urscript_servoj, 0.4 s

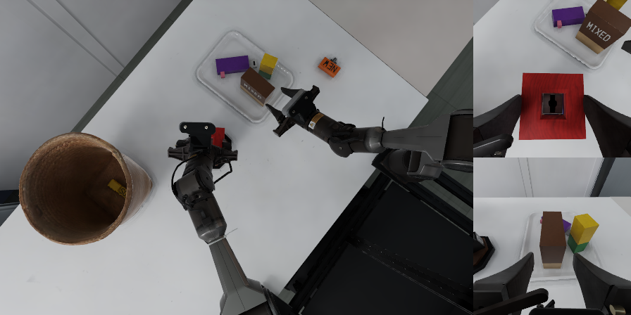R joints 32 99 -31 43 -39 -19, 388 -201 100, 86 -4 -50, -4 -100 0, 58. L joints -28 121 -105 -18 51 33, 457 19 147, 29 -39 -87, -81 -59 0, 87. Camera 335 44 938, 5 -6 -100, -77 -64 0
servoj([0.5563, 1.7335, -0.5399, 0.7502, -0.6772, -0.3258]) # right
rq_move(107) # right
servoj([-0.4811, 2.1124, -1.8252, -0.3190, 0.8969, 0.5699]) # left
rq_move(31) # left

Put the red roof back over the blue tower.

servoj([-0.4783, 2.1124, -1.8008, -0.3334, 0.8687, 0.5920]) # left
rq_move(137) # left
